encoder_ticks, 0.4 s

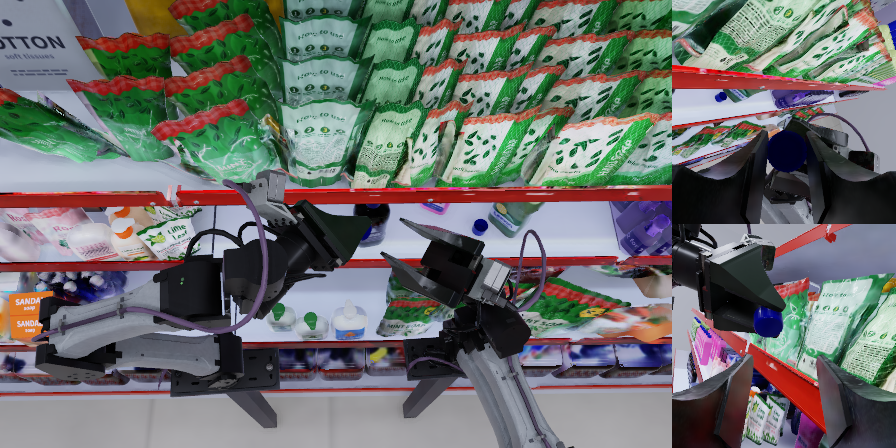R joints 14 10 8 64 -37 28, 96 -88 388, 22 67 71, 81 -53 25, 53. L joints -86 49 73 -34 -45 -59, 114 -20 426, 75 -65 -12, -33 -53 78, 30. Camera -232 28 1178, 42 -3 -91, -7 -100 0
2204,2161,2141,2774,1633,2365,53,1064,2609,2882,1660,1541,1375,30

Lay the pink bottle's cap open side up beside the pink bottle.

2199,2127,2130,2764,1616,2367,52,1110,2561,2703,1810,1479,1436,0
